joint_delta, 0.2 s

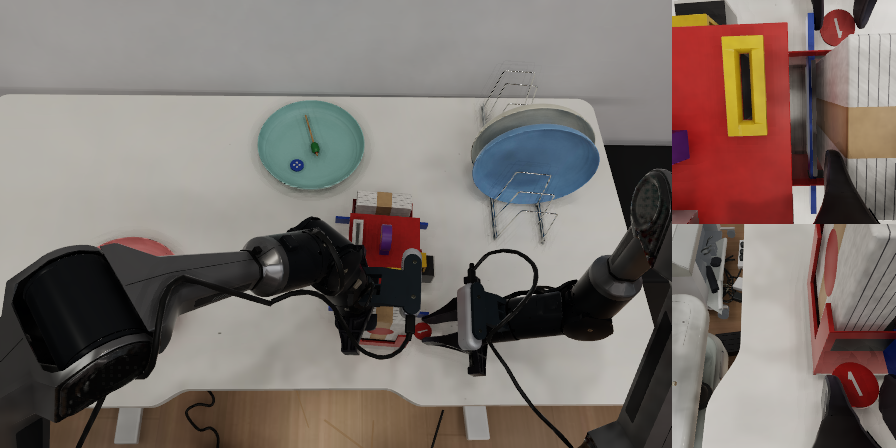R joints -8 130 -29 -87 -53 -12, 213 -163 56, 5 77 -64, 100 -7 0, 27. L joints -54 119 -74 -13 37 51, 222 -60 117, -1 -26 -96, -100 8 -1, 28. Camera -2 1 854, 44 -2 -90, -1 -100 2

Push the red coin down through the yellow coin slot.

R500500500500500500495 L507508504488487509489
